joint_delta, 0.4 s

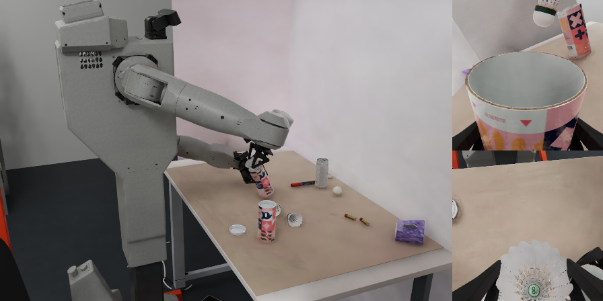R joints -70 -39 91 93 -10 31 81, 471 -50 222, -47 26 -84, 20 96 18, 58. L joints 16 22 -27 -64 17 -41 68, 556 41 103, 4 -100 -2, -91 -3 -40, 67. Camera -334 -1689 941, 36 87 -34, 92 -39 0

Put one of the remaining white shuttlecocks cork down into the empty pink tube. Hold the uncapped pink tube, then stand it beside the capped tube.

R497516494488449434505498 L546464482544492468555493
